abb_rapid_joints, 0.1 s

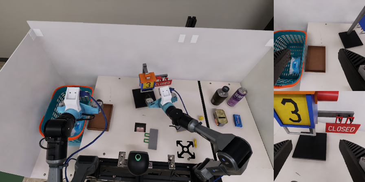R joints 40 85 -48 85 -17 -72, 378 -54 179, 82 32 -48, 35 -94 -3, 95. L joints 0 43 -68 -2 69 1, 217 288 328, 78 -1 -63, 0 -100 3, 97. Camera -142 44 952, 57 2 -82, 6 -100 1
T_ROB_R: MoveAbsJ [39.8,84.5,-48.4,84.9,-17.3,-72.2], vmax, fine, tool0;
T_ROB_R: g_MoveTo 95.4;
T_ROB_L: MoveAbsJ [-0.5,43.0,-68.1,-1.7,68.7,0.9], vmax, fine, tool0;
T_ROB_L: g_MoveTo 96.6;

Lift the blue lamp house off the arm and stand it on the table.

T_ROB_R: MoveAbsJ [55.9,88.3,-55.0,88.5,-39.6,-68.1], vmax, fine, tool0;
T_ROB_R: g_MoveTo 96.2;
